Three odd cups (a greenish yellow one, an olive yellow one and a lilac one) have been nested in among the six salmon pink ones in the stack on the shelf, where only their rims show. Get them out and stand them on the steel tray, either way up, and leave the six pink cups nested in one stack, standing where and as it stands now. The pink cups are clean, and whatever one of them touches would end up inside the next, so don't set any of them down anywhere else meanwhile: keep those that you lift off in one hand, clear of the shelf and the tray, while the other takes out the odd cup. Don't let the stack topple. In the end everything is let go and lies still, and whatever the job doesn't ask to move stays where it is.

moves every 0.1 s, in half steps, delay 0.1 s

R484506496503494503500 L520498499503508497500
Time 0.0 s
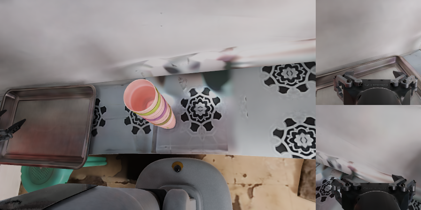C566 R563601293472558577594498535102e556565151 L333638298531557576592502461102e356610167

R470512491506488505500 L541494497503516494500
R447524483507480510500e493484490 L573492495505526489500e473474491
R430530478510474512500e494486492 L599488494508536486500e463468490
R417542471510470515500 L610494488505540486500
R414544471512468517500 L614490490507542484500
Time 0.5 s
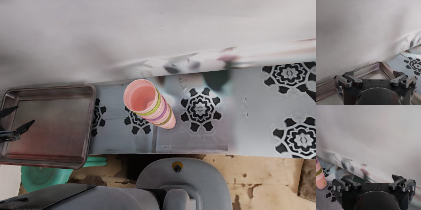C566 R550605290455549575586500552102e556564150 L351635298552550569581497441102e351606166

R410542473513468518500 L616488491508544483500e448476520
R410540473513466518500 L614488493508542483500e436468524
R407540473513466518500 L613494488507542484500
R409540474513466518500 L614490490508542483500
R409540471513466518500 L614486493509544484500e440488564
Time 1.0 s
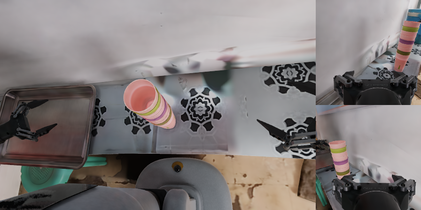C566 R526615283427530561565503576102e559568154 L382632295582535545551493414102e339603174

R410540473512466517500 L616486491509544484500e430480574
R416538475512466517500 L613490488507542484500
R420534477512468514500 L613490491507542484500
R442528483507478510500 L610488491508542486500e463508611
R457520487506484508500 L606486493509540484500e471506615
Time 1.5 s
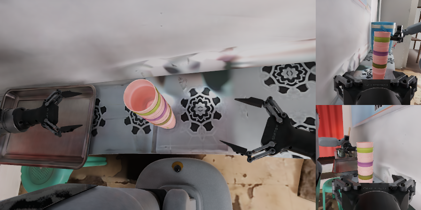C566 R504624276409513540540500592102e567575166 L412627293598518511512496401102e328605195

R480512495504492504500e516502524 L578494494505530489500
R496506499e512492511 L555496494503522491500
L525500499501510496500e494498536
L507502501e486486515
L497504500
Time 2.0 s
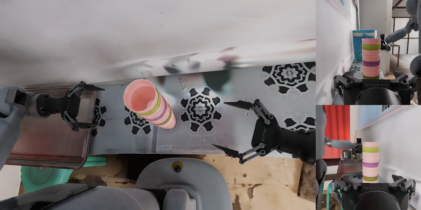C566 R500625275407509535535499594102e570576170 L427626291599510492492500400102e325607213

hold
hold
R486490506 L511488500
R472478509 L523478499500498500500
R445456514500498503500 L534464493500496497500e482478499
R428442523 L542458490500494497500e479474499
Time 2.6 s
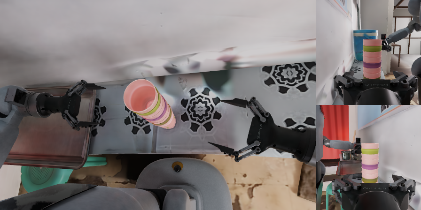C566 R495622277407509536536500593102e571576172 L431621292599509495495500400102e324606213

R413430525504498504500 L545460485501496499500
R407426525504496504500 L545456485500498497500
R404442525 L538462489500498497500
R404458525 L532468492501498499500
R411478521 L518482495
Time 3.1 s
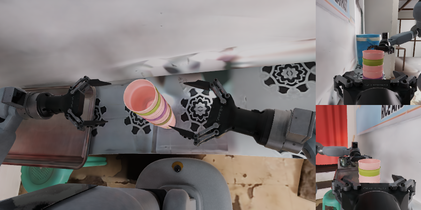C566 R476609285407507536536500593102e574577178 L440613290600508498498499400102e322603213

R421488519 L507492496
R438494513e505532544
R449494510e497536530
R458492512
R462492511
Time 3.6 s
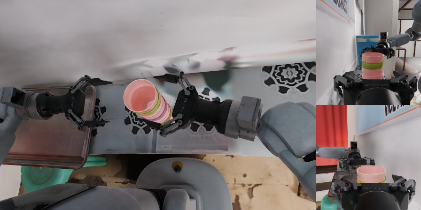C566 R459608290407508535535500594102e577583190 L442612290600508498498500400102e322604213

R478492506
R492492500
R497496500
hold
hold
R499498499501500501460
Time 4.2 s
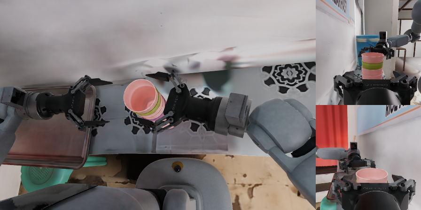C566 R456607291406507535535500594102e576587192 L442611290600508498498500400102e322604213

R499498499501500501460
R500500500500500500460
R500500500500500500462
R500500500500500500462
R500500500500500500462
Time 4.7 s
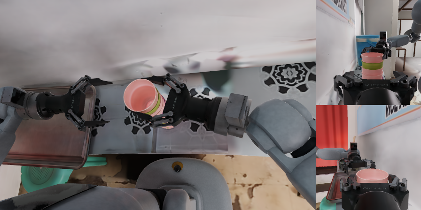C566 R456607291406506535535499594078e576586192 L442611290600508498498500400102e322604213

R500484500
R500468500
R500442500
R499424499
R497412497
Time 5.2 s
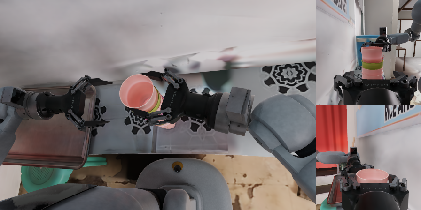C566 R456599291407507535535501594078e577584193 L442611290600508498498500400102e323604213

R498410496
R500412497 L520500499
R499414499 L542500499
R513424493503502500490 L569498494
R527432489504504498490e473530461 L585498495
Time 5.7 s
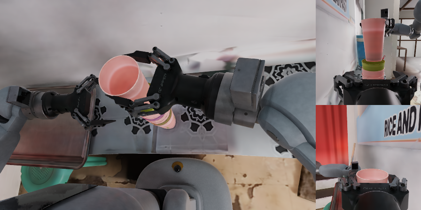C566 R457576290407507535535501594078e576582188 L450612290600509499499500400102e326608215

R564460478503512500490 L575496494
R598484469504518501490 L556496496e537536513
R611496470501522501490 L545498496e533530509
R607500472500522500490 L542496496
R582502481500518500490 L524498498
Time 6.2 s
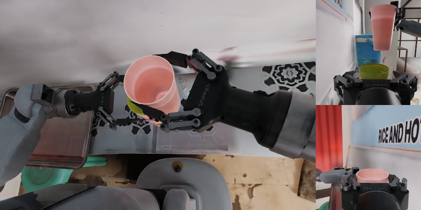C566 R478570282411506546546499589078e559591166 L465612290600509499499500400102e334616220

R559502490500512500490 L507498498
R530500495
R511500503
hold
hold
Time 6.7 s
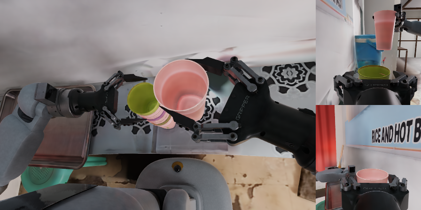C566 R485571280414506550550499586078e550592158 L466611289600508499498500400102e335617221

L499502499499500499460
L499502499499500499460
L500502500500500500460
L500500500500500500465
L500500500500500500465
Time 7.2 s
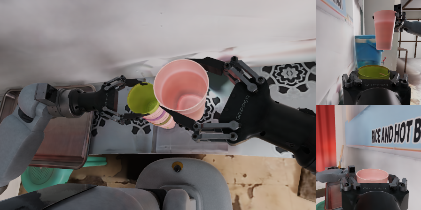C566 R485571280414506551551499586078e550592158 L466611289600508498499500400076e335617221

L500500500500500500465
L500484500
L500468500
L500440500
L500422500
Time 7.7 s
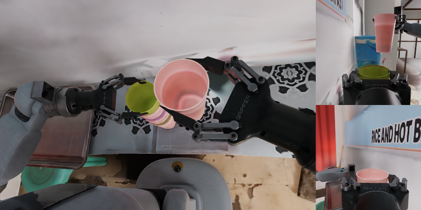C566 R485571280414506551551499586078e550592158 L466607289600508498499499400076e335617222

L501410499
L501408499
L500410497
L500412497
L482422502
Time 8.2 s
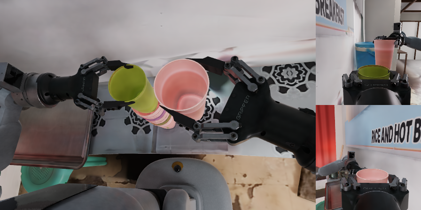C566 R485571280414506551551499586078e550592158 L466584290600508498499498400076e333614229

L465430505e461458524
R480504506500496500490 L423466515e427432484
R461508512500492500490 L387496523
R426514520500484500490 L378528530499490501490
R398518530500478500490 L382542532500482500490
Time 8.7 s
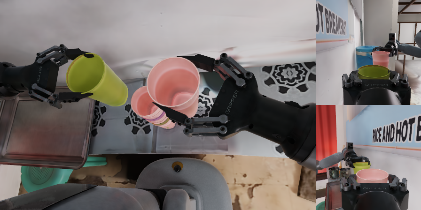C566 R478573284412506547547500588078e558590166 L444577293600508500500501400076e324604223

R396518523500476500490 L389558524499476501490
R410516517500478500490 L390568526499472501490
R433514516500488500490 L393570523499474499490
R448514514 L392570524499474499490
R468528505 L392570524497472500490
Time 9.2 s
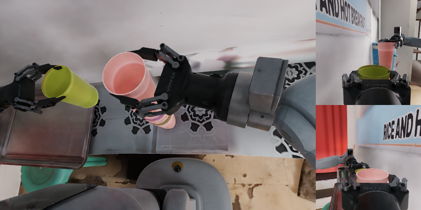C566 R459576290407506536536500593078e575585188 L419592298598507520520501402076e323601199

R484542496 L392570524497472500490
R497558500 L390572523500474500490e515488446
R499566501e501494499 L389572524500474500490e510484457
R500574500e500500500 L389574524497472500490
R500580497 L389574521497472500490
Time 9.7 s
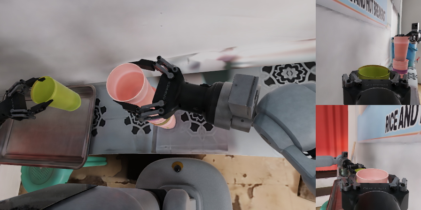C566 R456589291406505535535498594078e577584191 L391609304590508542542501409076e329600184

R500582500 L400580518499474499490
R500578500 L411586518499476499490e508500488
R501562501 L444598510499486499490e497502506
R499546501 L468608505
R499534501 L487600502
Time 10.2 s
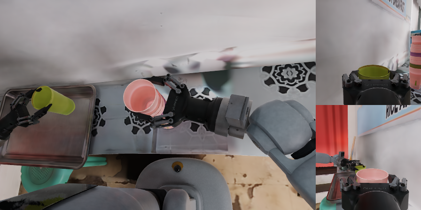C566 R456608291407506535535499594078e575588191 L371634308582507557557501418076e332602182

R500526500 L493588502
R500514500 L497562500e491502519
L496542502e483492515
L496520502
L499506501
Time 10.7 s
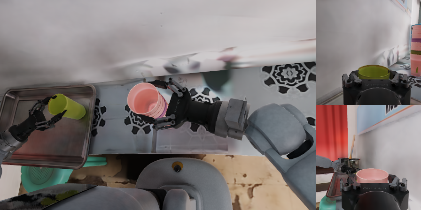C566 R456612291407506535535500594078e574590191 L370648308582508557557500418076e332605186

L500498503
hold
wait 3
R500502500500500500524 L500496500500500500527
R500506500500500500524 L500492500500500500527
R500514500499500499520 L500478500500500500523
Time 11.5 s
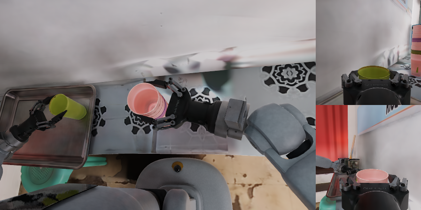C566 R456612291406506535535499594095e573591191 L370648308581507558558500418094e331603186

R500522500498500496507 L499466499499500501508e477466489
R499536501 L517440494499504501500e471454484
R500548503497502494500 L536422488499508501500
R500546503496502496500 L580442479501520501500
R500534503 L614472470500530503500
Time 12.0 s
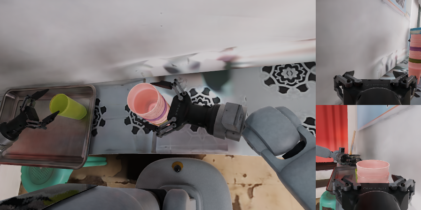C566 R455620291407509535535499594101e572593191 L375635307584508554555500416101e327597184

R501520501 L625488464500532503500
R501508501 L624486465500532503500
L624486468499532501500
L624484468500532503500
L622486467500532503500
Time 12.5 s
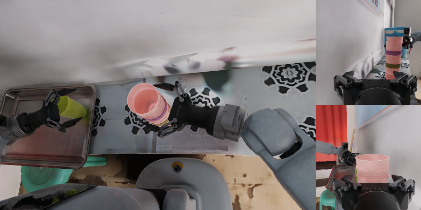C566 R455623291407510535535500594101e571594191 L410631298596511526526500404101e324599194

L622484467500532503500
L617488467500530503500
L612486469501528501500
L586490476500520500500
L560492483500514500500
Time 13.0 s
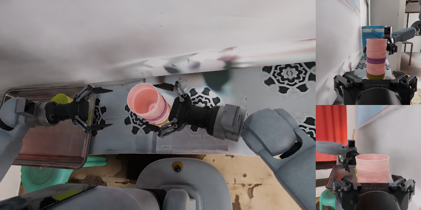C566 R455623291407510535535500594101e571594191 L438628291599513502502500400101e325606207

L528498491499508501500
L507498496
hold
hold
hold
R500500500500500497460
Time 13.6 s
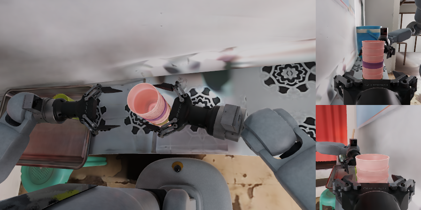C566 R455623291407510535535500594101e571594191 L441628290599513499499500400101e326608211

R500500500500500497460
R500496500500500500460
R500498500500500500462
R500498500500500500462
R500498500500500500462
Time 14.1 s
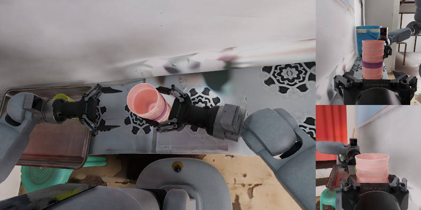C566 R455624291407511535535500594078e572594191 L441628290599513499499500400101e326608211

R500482500
R500468500
R499442499
R499424499
R497412497
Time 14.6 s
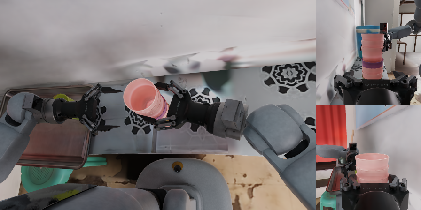C566 R456613291407511535536501593078e574589192 L441628290599513499499500400101e327608211

R498412496
R497412494e510480498 L523500499
R496414496e504488498 L545500499
R511422491503500500490 L573494495
R528434488503504500490 L588494498
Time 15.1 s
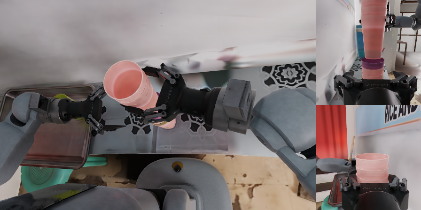C566 R457591290407511535536500593078e574584187 L449629290599514499499499400101e330612213

R566466477501512499490 L579492495
R597490465501516499490 L561492497
R608504467500520500490 L548494499
R604502472499522501490 L545492499
R582504481497518500490 L527494498
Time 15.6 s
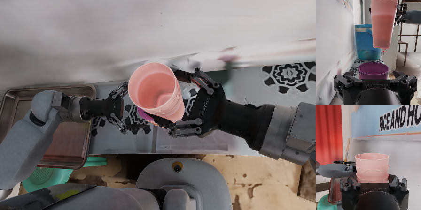C566 R478587282412510546546499589078e561583163 L465629289599514499499499400101e337618217

R559504487499512499490 L510494498
R530502495
R513502501
hold
hold
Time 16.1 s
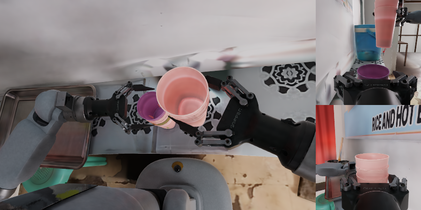C566 R485587280414511551551499586078e552582154 L466628289599514499499500400101e338619217

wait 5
L500500500500500500460
L500500500500500500460
L500500500500500500460
L500500500500500500465
L500500500500500500465
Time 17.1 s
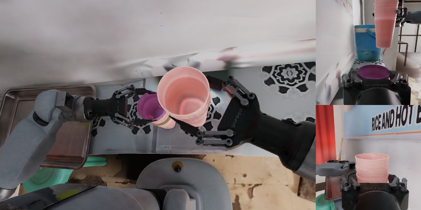C566 R485587280414511551551499586078e552582154 L466628289599514499499500400076e338619217

L500500500500500500465
L500484500
L500468500
L499440501
L499424501
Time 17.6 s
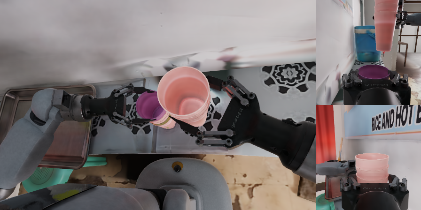C566 R485587280414511551551499586078e552582154 L466622289599514499499499400076e338619219

L500412500
L500410500
L499410499
L499414499
L483424500
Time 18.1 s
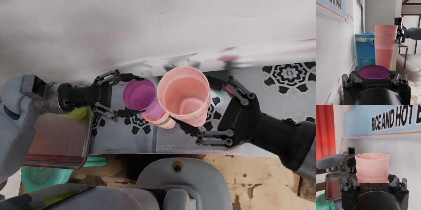C566 R485587280414511551551499586078e552582154 L466602289599514499499499400076e336618223

L466434504
R479504508500496500490 L425466512
R459508514500492500490 L393490517
R423512523501482501490 L379512526499494501490e440442444
R396516531501478501490 L379514526500490500490e449444435
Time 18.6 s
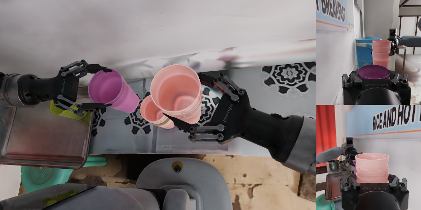C566 R480589283413511548548500588078e557583160 L449591291599513498498500400076e329611221

R399518528500478500490 L378522525499482501490
R413516522499480499490 L379524526499476501490
R433514519500488500490 L380524522499476501490
R445512514 L379522523497478500490
R466528507 L378522522499478499490e498472438
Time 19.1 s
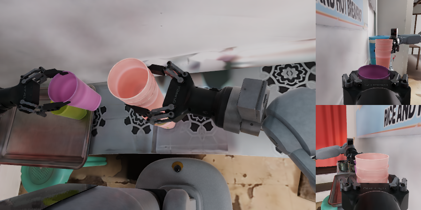C566 R457593291407510536536500593078e576583188 L415597297598513516516500401076e323601200

R486542500 L376522523500476500490e496468444
R497560503 L378526522499478501490
R500566503 L376522523497478500490
R500574500 L376522523497476500490e495472470
R500578500 L376522523499476499490e487464473
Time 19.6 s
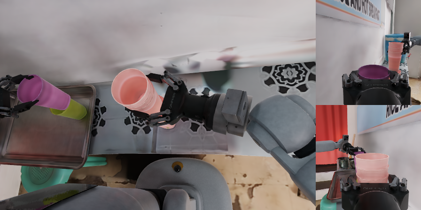C566 R455605291407510535535499594078e576586192 L387601302593513533534501406076e324597189

R499580501 L375526522497478500490
R500578503 L373524520497478500490
R501562501 L375524522500476500490
R501548501 L376528520500474500490e486468492
R499536501 L406554515499482499490e477464501
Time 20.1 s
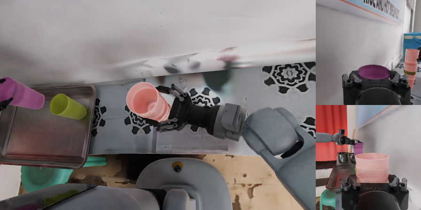C566 R456624291407510535535499594078e572594191 L353607308583513554554501416076e322593186

R499530501 L432582510497490500490
R499514501 L463600504497494500490
R499504499 L483600500
L496600499e488500527
L496600499e485498533
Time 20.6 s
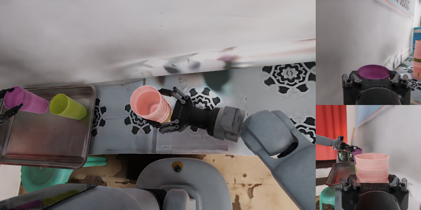C566 R456628291407510535535500594078e570596191 L346631310581513557558501418076e320592190

L493592499
L493578502
L494554500e495508526
L496538499e491496521
L494520500
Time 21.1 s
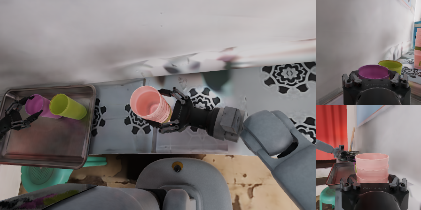C566 R455628291407510535535500594078e570596191 L345647310581513557558500418076e319594196

L496506502
L496498502
L496498502
hold
hold
hold
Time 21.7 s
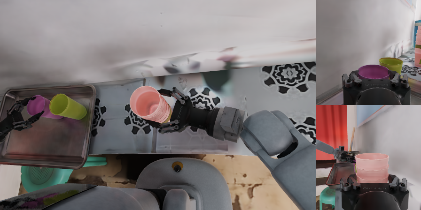C566 R455628291407510535535500594078e570596191 L345649310581514557558500418076e319594197

hold
R500502500500500500524 L500496500500500500527
R501506501500500500524 L500494500500500500527
R501516501500500497520 L501478499500500500522
R501526501498500496507 L501464499499500499508e483464492
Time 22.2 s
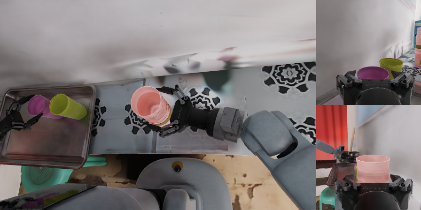C566 R455629291407510535535499594097e570596191 L344648310581514558558500419098e318592196

R501540501497500494500 L523440497500504500500e476446485
R503552503496500493500 L542426490500508503500
R503548503496502493500 L587450481499518501500
R503538503 L618482477500524503500
R501522501 L631498470499524501500
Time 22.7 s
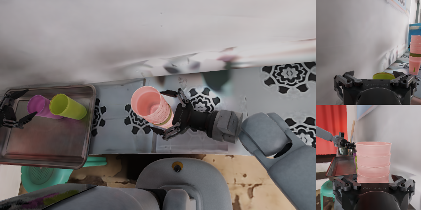C566 R455638291407515535535499594101e569599192 L355635308584515551552501415101e314583193

R503510503 L629498471499524501500
R501504501 L629498471499526501500e489488520
R501504501 L629496474500524503500
R501504501 L629498471500524503500
R501504501 L629494468499524501500
